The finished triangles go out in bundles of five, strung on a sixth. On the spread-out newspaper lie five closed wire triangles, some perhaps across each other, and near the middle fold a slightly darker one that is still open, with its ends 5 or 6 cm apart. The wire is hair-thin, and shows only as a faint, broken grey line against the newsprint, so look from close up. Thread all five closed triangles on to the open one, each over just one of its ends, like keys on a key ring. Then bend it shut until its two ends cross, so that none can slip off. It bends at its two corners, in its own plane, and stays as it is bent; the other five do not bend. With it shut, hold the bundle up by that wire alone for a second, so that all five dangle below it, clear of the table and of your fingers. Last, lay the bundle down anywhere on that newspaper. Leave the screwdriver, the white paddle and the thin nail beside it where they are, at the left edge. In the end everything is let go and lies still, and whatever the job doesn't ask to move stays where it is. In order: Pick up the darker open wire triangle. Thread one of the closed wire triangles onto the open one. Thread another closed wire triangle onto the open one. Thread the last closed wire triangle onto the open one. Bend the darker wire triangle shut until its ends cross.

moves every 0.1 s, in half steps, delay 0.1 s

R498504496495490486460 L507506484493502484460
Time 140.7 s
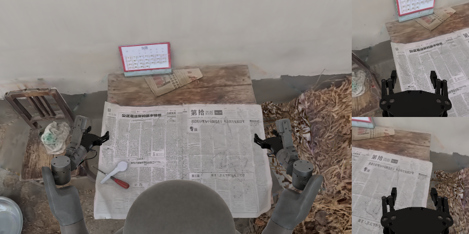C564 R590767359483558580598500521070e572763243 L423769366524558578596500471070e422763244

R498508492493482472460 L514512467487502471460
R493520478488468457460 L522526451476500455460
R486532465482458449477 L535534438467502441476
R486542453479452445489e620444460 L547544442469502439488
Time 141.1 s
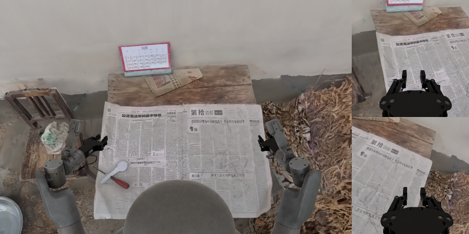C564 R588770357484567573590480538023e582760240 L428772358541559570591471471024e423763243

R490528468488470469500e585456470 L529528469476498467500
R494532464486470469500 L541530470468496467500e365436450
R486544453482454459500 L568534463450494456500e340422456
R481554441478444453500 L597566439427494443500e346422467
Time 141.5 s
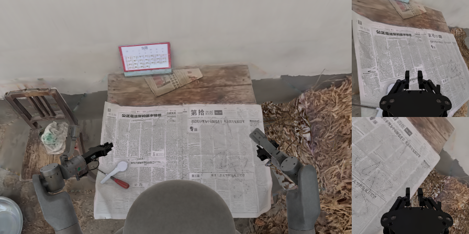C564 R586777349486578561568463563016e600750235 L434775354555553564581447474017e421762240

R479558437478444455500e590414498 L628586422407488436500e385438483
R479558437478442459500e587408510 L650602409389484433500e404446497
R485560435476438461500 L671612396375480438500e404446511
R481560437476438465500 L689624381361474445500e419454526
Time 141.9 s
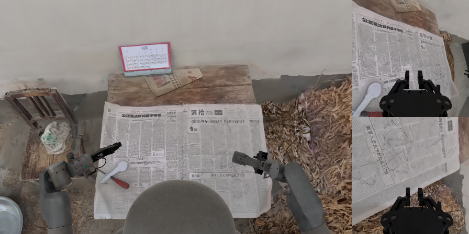C564 R581788337490590543522460589016e616736235 L444777354562550560570430486017e411757238

R481560439477438469500 L700638364348466455500e450474536
R481560437475436473500e526460541 L709646348338462468500e486496549
R481562441475434477500e518468545 L714646332337456484500e523516561
R485560445475434479500 L716634324346456499500e556532575
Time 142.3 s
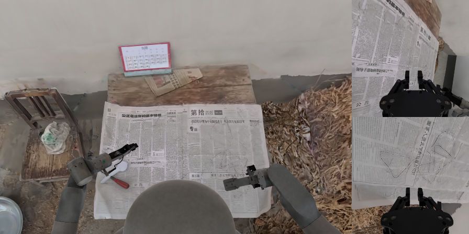C564 R576801323494597522471477593016e621729241 L461787353561559552555421527017e407755242

R484562449475436483500 L708610328365454514500e582540592
R480564453473436489500 L687574355393456529500e553510640
R484556469482458495500e492506536 L657548394422454544500e524466703
R489544484492482498500e499496528 L626546422441452559500e532420755
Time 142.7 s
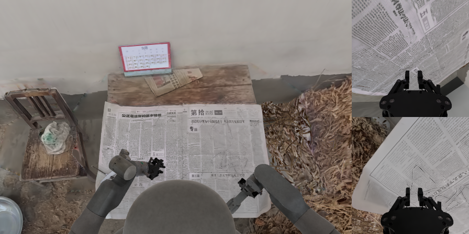C564 R572814312499600502431498572016e619730248 L489804333545587519541461582017e415758257

R502522496498492496500 L593556441455450572500e575390771
R502506500 L570564457466446586500e634374756
L539564480483462571500e628410672
Re509482514 L516556505500478548500e602454585
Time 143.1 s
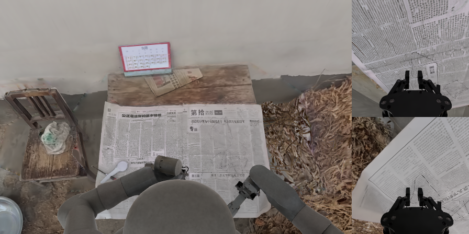C564 R572819311500600500427500568016e619730251 L508814321514599498524498597017e425749289

Re509482514 L511520516507498516500
R506498504 L504506500
hold
hold
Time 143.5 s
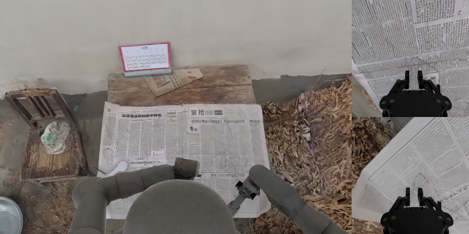C564 R572819311500600500426500568016e620728252 L509819322500600500519500598017e436744298

hold
hold
hold
hold
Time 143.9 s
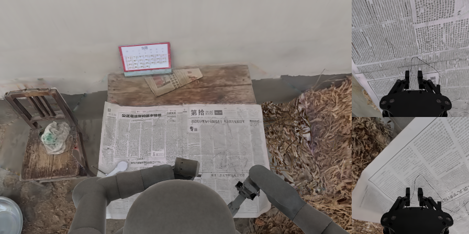C564 R572819311500600500426500568016e620728253 L509819322500600500519500598017e436744298

hold
L496504496
L494506494
L492508490
L496510492
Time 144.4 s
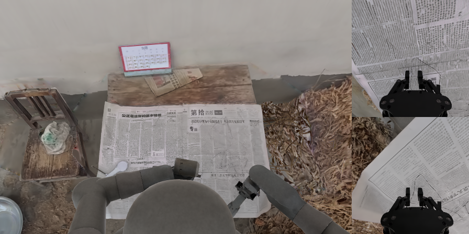C564 R572819311500600500426500568016e620728253 L509819321500600500519500598017e435744298

L498512496
L498512498
L500512498e503518482
L502512498e505520480
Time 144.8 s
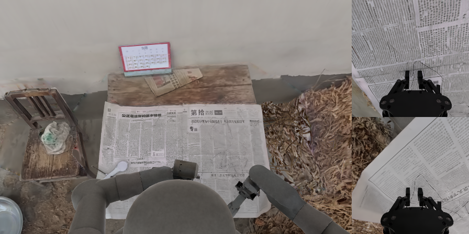C564 R572819311500600500426500568016e620728253 L508821321500600501519499598017e435745297

L504510492
L502510496
L500510500
L500508498
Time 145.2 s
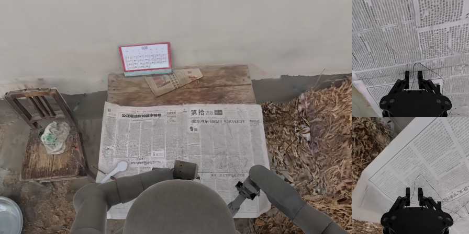C564 R572819311500600500426500568016e620728253 L508823321500600500519500598017e436747295

L500500500
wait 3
L500506498500500500495
L500510496500498500495
L500512498500498500493
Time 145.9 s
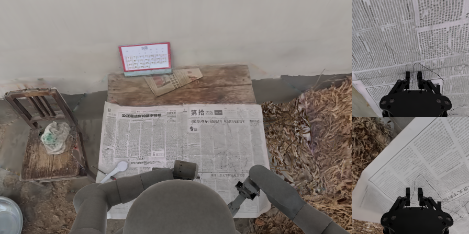C564 R572819311500600500426500568016e620728253 L509823321500600500519500598014e436747294

L498512498500500500494
L496510498500500500495e501512486
L496508498500500500495e499510488
L498456496495500488500
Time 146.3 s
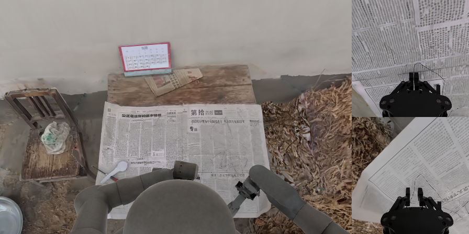C564 R572819311500600500426500568016e620728253 L509824321501600501519499598001e435748294

L498406496495500478500
L495428512501498484500
L496476510502500496505
hold
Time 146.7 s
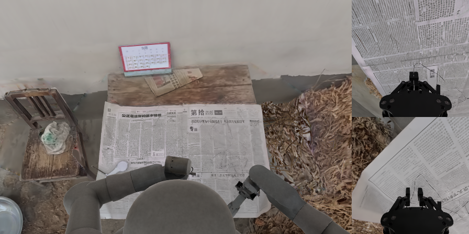C564 R572819311500600500426500568016e620728253 L509812321510599498518500598001e429745296

hold
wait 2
R498504498
R494506496
R496506496
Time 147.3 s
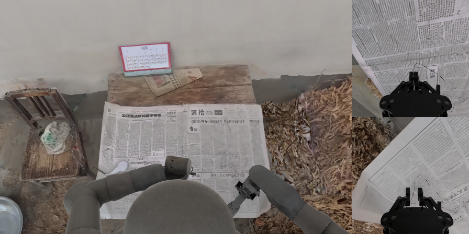C564 R572819311500600500426500568016e620728253 L509812321510599498519500598001e429744296

R494508496e502490510
R492510494e505488514
R500504500
R500506502
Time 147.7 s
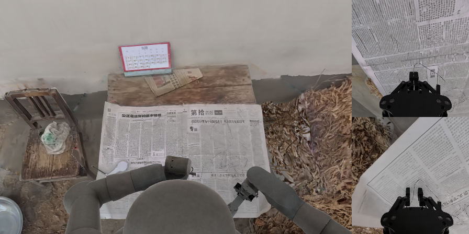C564 R571821310500600500426500568016e621727254 L509812321510599498519500598001e429744296

R502510500
R498510500
R496512498e500494510
R496514498e503492512
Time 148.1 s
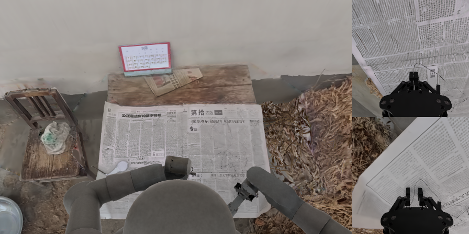C564 R571822310500600500427500568016e620727255 L509812321510599498519500598001e429744296

R502506502
R500500500
R500500500
hold
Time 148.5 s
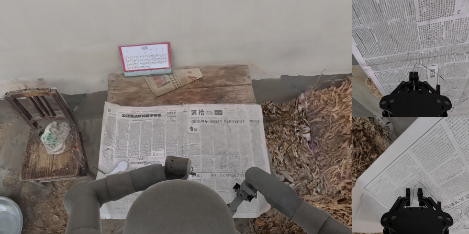C564 R570823310500600500427500568015e621726256 L509812321510599498519500598001e429744296

hold
R502506500500500500495
R506510500500500500495
R504510498500500500494
R506512496498500500495
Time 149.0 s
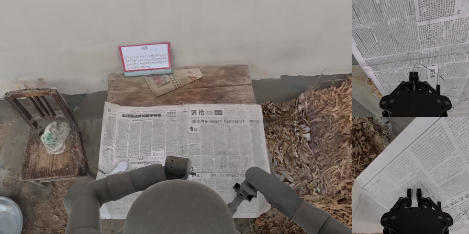C564 R570823310499600501426499568009e621726257 L509812321510599498519500598001e429744296

R506510494498500500495
R506508494e502494506
R504458496e514472503
R504408496
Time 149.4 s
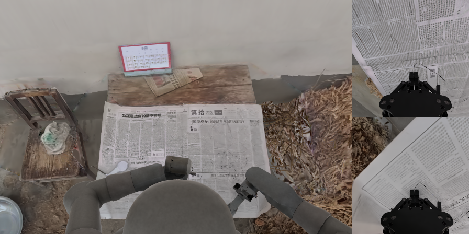C564 R570823309499600500426500568001e621725257 L509812321510599498519500598001e429744296

R502428506
R502476510
hold
hold
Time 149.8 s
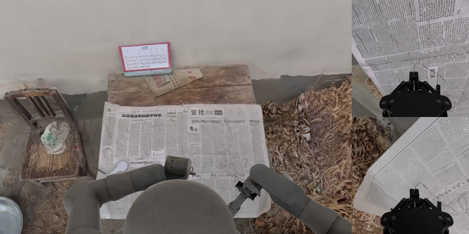C564 R571813309499600500426499568001e624720256 L509812321510599498519500598001e428744296

L498488504506512494490
L496476508511524487500
L485468523519536483500
L479462531523544479500e440510459
R484476501506494506500e510474500 L474462537527546479500e436512451
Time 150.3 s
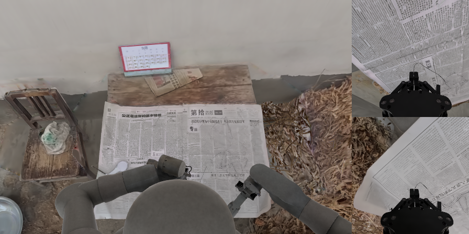C564 R571813310499600500426500568001e624719256 L508806324521598505540487591001e421743294

R470454501513488513500e518458489 L472468535529546481500
R442436505523482519500 L470470541533546484500
R416426504527478525500 L468470544535544484500e442490461
R400428507529476527500 L468470546537542486500e446492457
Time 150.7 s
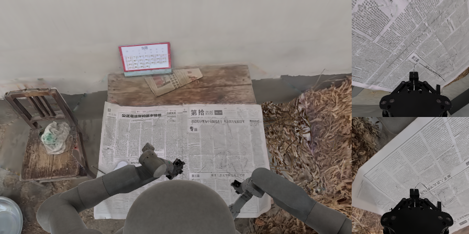C564 R561803311488599511421483559001e626713254 L504799333539591517565460565001e408742286

R398434509531476525500 L468474544537540488500
R392440509533476522500 L468474544542540490500
R388446511533478522500 L464474548544540492500e456478468
R381456516533478522500 L464474548546538494500e463482470
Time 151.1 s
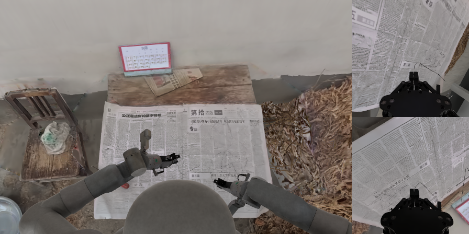C564 R540789314468590531418458538001e627712252 L500792342555579527575439525001e398738280

R379464520533478522500 L464478548546534494500
R379482528533478522500 L464480546546532496500
R382498536535480520500e455582524 L464480548548530496500
R413514530525486515500e459570516 L466480548550528498500
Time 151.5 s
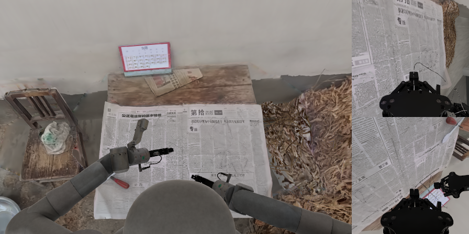C564 R517782322450573547421439510001e622722257 L495785352568564537572433482001e391734275

R443522519515492511500 L466482544552526500500
R475516511506496506500 L474488533540518500500
R488508497 L479496521526510501500
R496500496 L490500510512504501500
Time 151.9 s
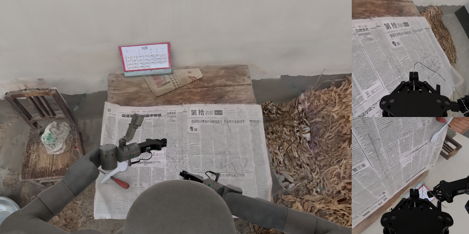C564 R508785326443564551425434500001e617731259 L490781360576549544566444449001e388731274

R496500496 L494504502
R496500496
R496500496
R496500496
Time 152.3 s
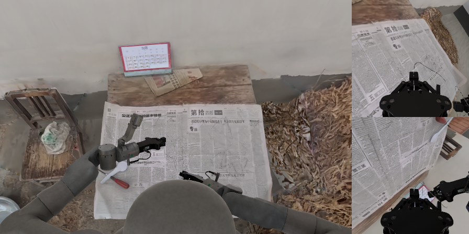C564 R507785326443564551425434500001e617731259 L489781361576548544565446447001e388730274

hold
hold
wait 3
R493512516
R484522533
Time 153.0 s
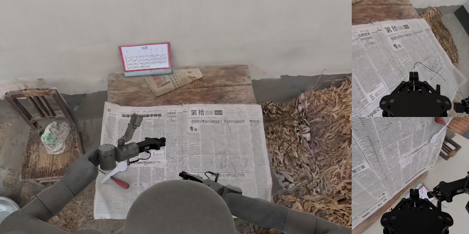C564 R507786326443564551425434500001e616732260 L489781360576548544565446447001e388730274

R472528539
R464530536
R463534530
R467536526
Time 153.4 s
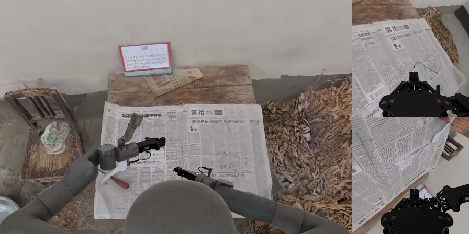C564 R501792332443564551425433500001e610737264 L489781360576548544566446447001e388730274

R475530519
R481522515
R489512513502500500515
R492506508502500500515
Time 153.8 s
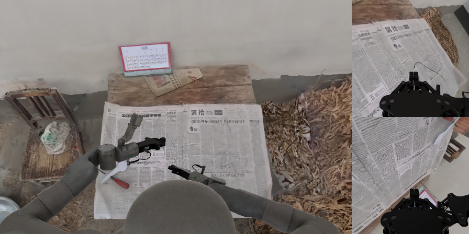C564 R496797336443564551425433500003e605741267 L489781360576548544566446447001e388730274

R498502506500500498510
hold
hold
hold
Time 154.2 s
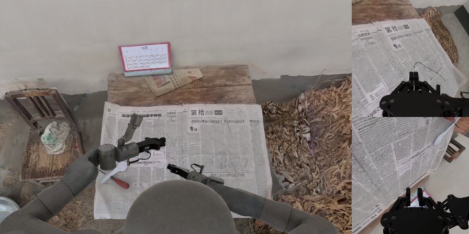C564 R495797337443564551425434499015e604742268 L489781360576548544566446447001e388730274

hold
hold
hold
hold
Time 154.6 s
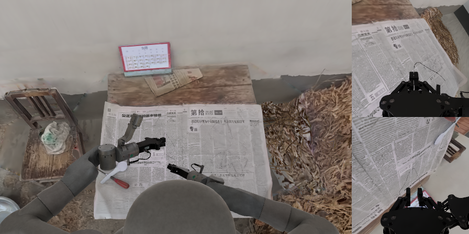C564 R495797337443564551425434499015e604742268 L489781360576548544566446447001e388730274

hold
hold
R518496491501494488500
R537490480501486476500
R567492481502474464500
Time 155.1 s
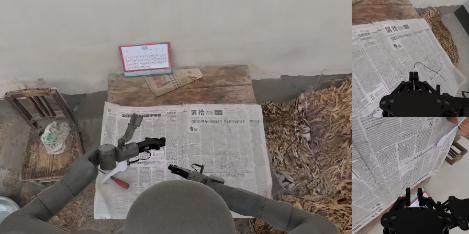C564 R498797335445568549421439497015e605740269 L489781360576548544566446447001e388730274

R589498484502464454500
R604506495502462454500
R602510501500462456500
R604518505498462458500
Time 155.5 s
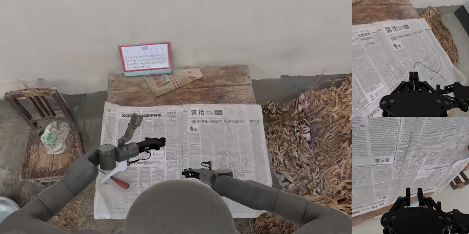C564 R515798331458583536410466474015e612730272 L489781360576548544566446447001e388730274

R604522507496460458500
R605528509494458460500
R601530511492458464500
R601536511488458467500
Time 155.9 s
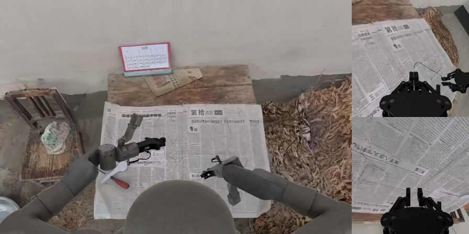C564 R535804331475594521416490446015e615721275 L489781360576548544566446447001e388730274

R599538509484456467500
R591544510482456469500
R583548510483454471500
R559544509489470479500e473452557
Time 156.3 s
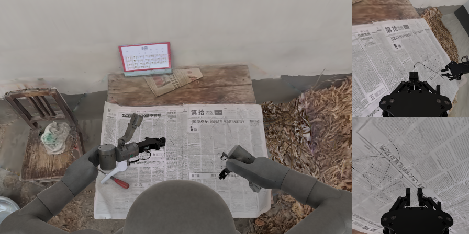C564 R555813332493600504438499422015e614715282 L489781360576548544566446447001e388730274

R537536510495486488500e476468541
R518518507498494496500
R508504502
hold
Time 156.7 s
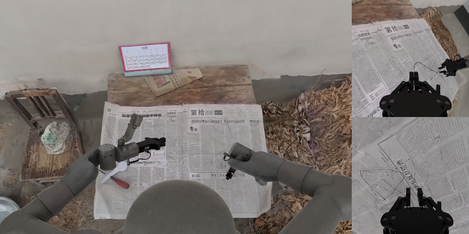C564 R561819334500600500446500416015e610709289 L489781360576548544566446447001e388730274

hold
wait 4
R502506498
R504510498
R506512498
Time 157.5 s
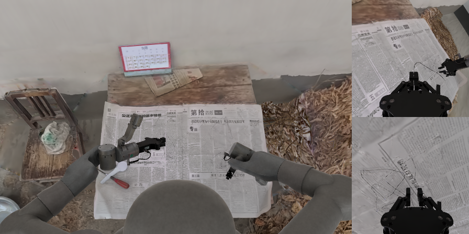C564 R561819334500600500446500416015e610709289 L489781360576548544566446447001e388730274

R504510498500502498500
R502512496e492492510
R498512498e491488514
R502508504
